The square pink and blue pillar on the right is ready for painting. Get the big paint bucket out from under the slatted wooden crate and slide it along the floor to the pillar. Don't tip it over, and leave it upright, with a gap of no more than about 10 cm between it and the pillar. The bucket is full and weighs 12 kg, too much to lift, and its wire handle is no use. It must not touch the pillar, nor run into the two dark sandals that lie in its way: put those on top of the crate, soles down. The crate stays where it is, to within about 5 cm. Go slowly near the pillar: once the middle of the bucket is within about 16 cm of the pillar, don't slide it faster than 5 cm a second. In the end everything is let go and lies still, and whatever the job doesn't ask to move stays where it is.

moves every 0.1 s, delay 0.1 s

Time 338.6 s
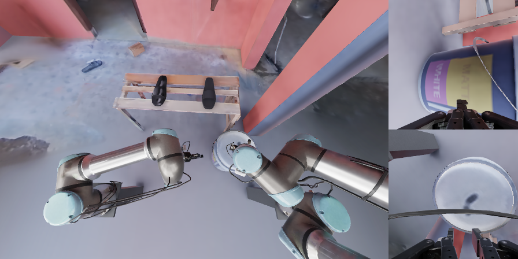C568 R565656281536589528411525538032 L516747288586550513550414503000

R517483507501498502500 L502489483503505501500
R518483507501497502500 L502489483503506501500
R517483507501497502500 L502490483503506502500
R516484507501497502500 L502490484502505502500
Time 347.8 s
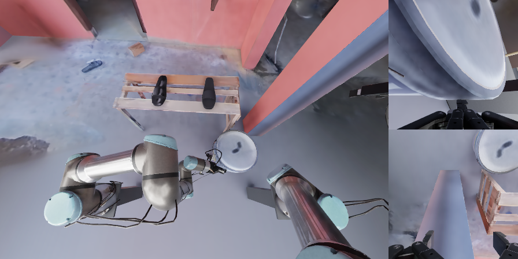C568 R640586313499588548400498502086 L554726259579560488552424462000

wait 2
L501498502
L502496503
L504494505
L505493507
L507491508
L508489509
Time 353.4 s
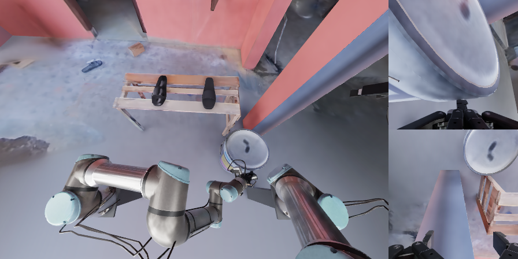C568 R641585313499588548400498502086 L598719257571560536564423500000

L504505503501495500500
L502507501501497500500
L500507501
L499507502
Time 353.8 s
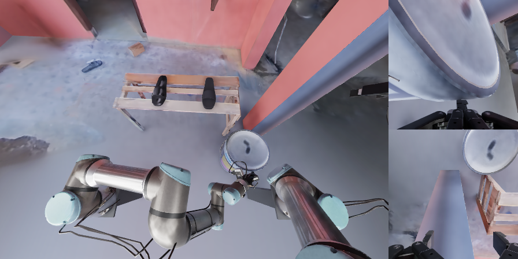C568 R641585313499588548400498502086 L600720255571560537564424502000

L499506501
L499505501
L498504501
L499503501
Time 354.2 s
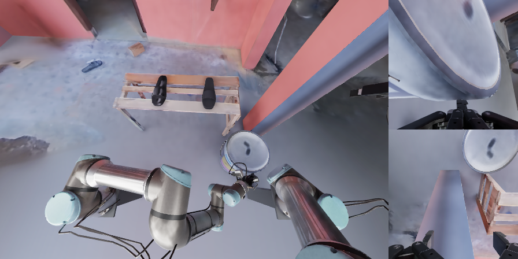C568 R641585313499588548400498502086 L600722253571560537565424502000

L499502501
L500502502
L500502502
L501501504
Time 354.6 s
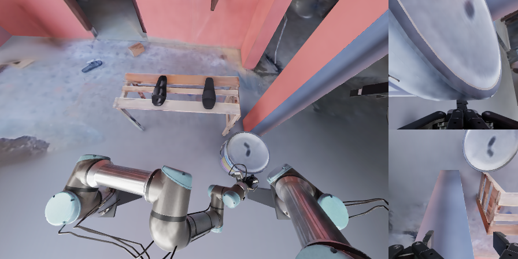C568 R641585313499588548400498502086 L600723251570561537565424502000

L501500505
L502500505
L502499505
L501499505
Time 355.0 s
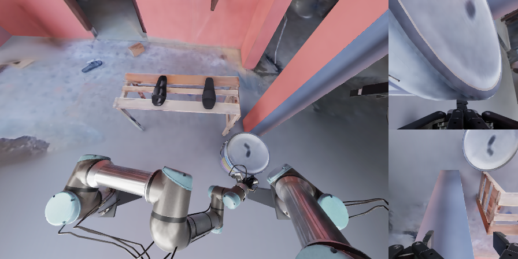C568 R641585313499588548400498502086 L600724250570561537565424502000

L501499504
L500498504
L501498504
L501498504
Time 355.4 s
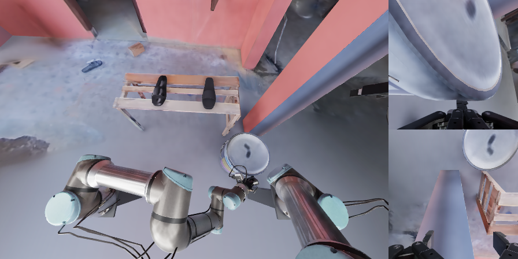C568 R641585313499588548400498502086 L600725249570561537565424501000

L501497506
L501497505
L501497504
L501498504
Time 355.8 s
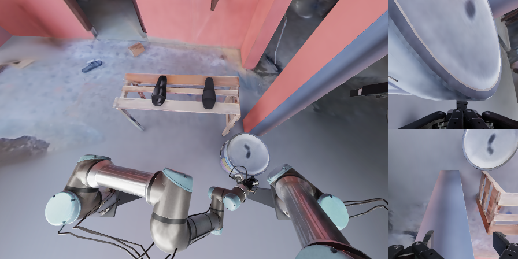C568 R641585313499588548400498502086 L600724249570560538565424502000

L500499504
L500499504
L500499504
L500499504
L500500500500500500500
hold
L500500499
L500500498
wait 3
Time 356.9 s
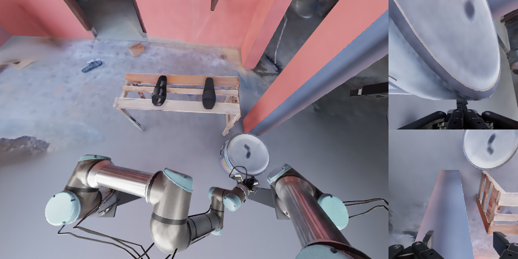C568 R641585313499588548400498502086 L600724249570560538565424502000

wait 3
L495500497
L490499493
L486498490
L483497488
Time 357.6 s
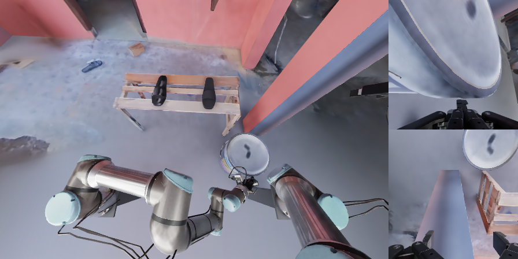C568 R641585313499588548400498502086 L599724247570560538565424502000

L487497490
L485499494499499499500
L483500496499497498500
L480501499499496498500
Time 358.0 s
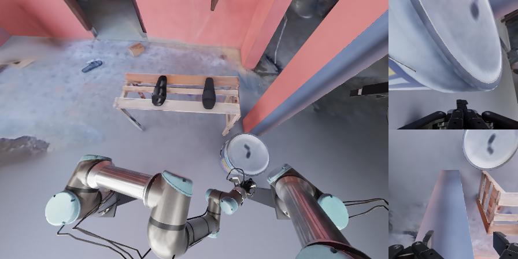C568 R641585313499588548400498502086 L595724245570560538565424502000

L478501499498495497500
L477501500498494497500
L476501500498494497500
L478501500498494497500
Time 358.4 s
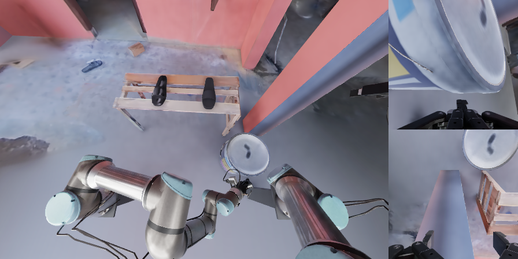C568 R641585313499588548400498502086 L590725245569560540563423506000

L478502502498494496500
L478502503498493496500
L477502504498492496500
L477502505497492496500
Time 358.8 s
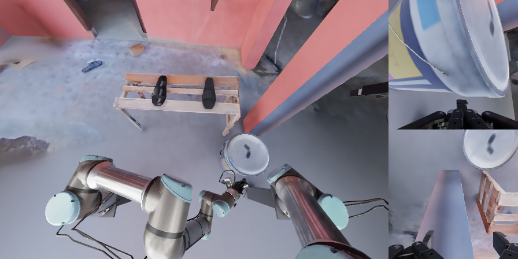C568 R641585313499588548400498502086 L585725245569558543561421510000

L477503506497491496500
L477503506497491495500
L480502505497492496500
L480502507497493496500
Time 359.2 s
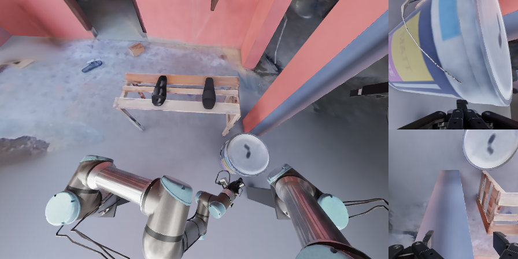C568 R641585313499588548400498502086 L578726247567557547556419517000

L481502509497493496500
L480502511497492496500
L480503512498492496500
L479503512498491495500
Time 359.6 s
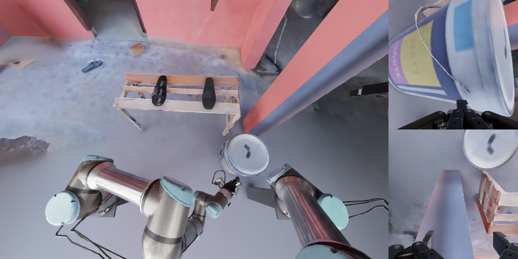C568 R641585313499588548400498502086 L574727249566556550553418522000

L479503512498491495500
L481503511498492496500
L481504512497492496500
L481505513497493496500
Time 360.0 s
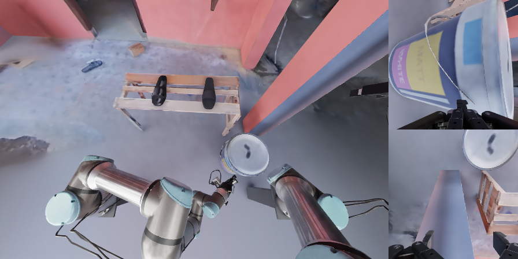C568 R641585313499588548400498502086 L569727252564554554548416527000

L481505514497492496500
L480505515497492496500
L480506516497491496500
L479506516497491496500
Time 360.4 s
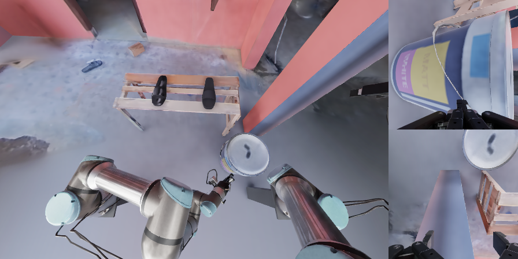C568 R641585313499588548400498502086 L565728254563554556544416532000

L482505514498492497500
L483505516498492497500
L484504517498492496500
L484504519497492496500
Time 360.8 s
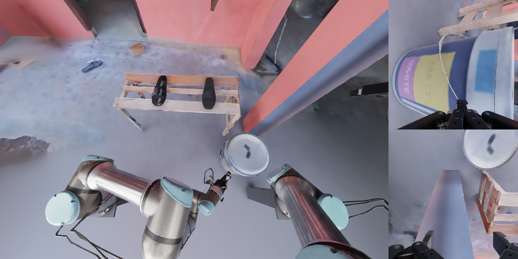C568 R641585313499588548400498502086 L561729258561553559539415536000

L484504520497492496500
L484504521497492496500
L485505521497492496500
L486504519498492496500
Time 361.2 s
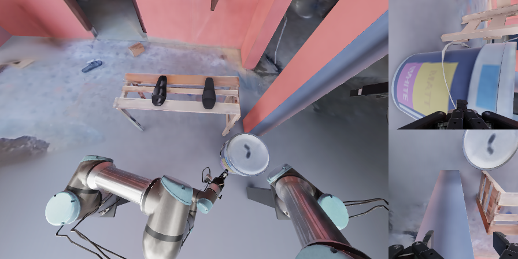C568 R641585313499588548400498502086 L557730262558552562533415541000

L487504520498492496500
L487504521498492496500
L487504522497492496500
L487504522497492496500
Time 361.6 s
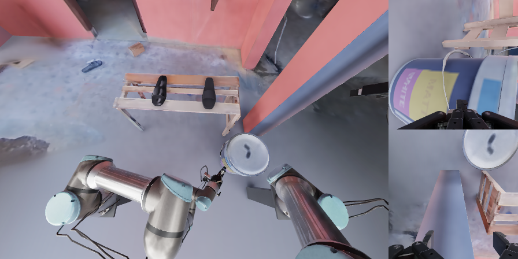C568 R641585313499588548400498502086 L554730267556552565527415545000

L487504523497491496500
L487504523497491496500
L488504520498492497500
L491504521498492497500
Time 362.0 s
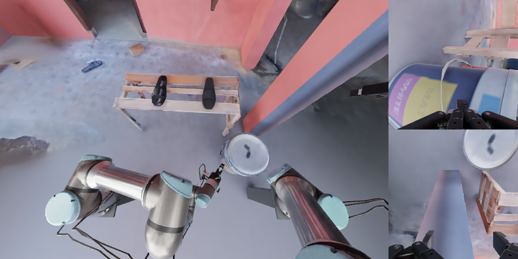C568 R641585313499588548400498502086 L551731272553551568520415549000

L493503522498492497500
L495503524497492497500
L497502525497492496500
L497502526497492496500
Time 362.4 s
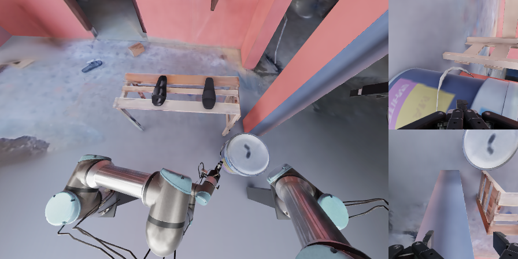C568 R641585313499588548400498502086 L549731277550551570516415551000

L498502526497491496500
L498502523498492496500
L499502523498494497500
L499501523499495498500
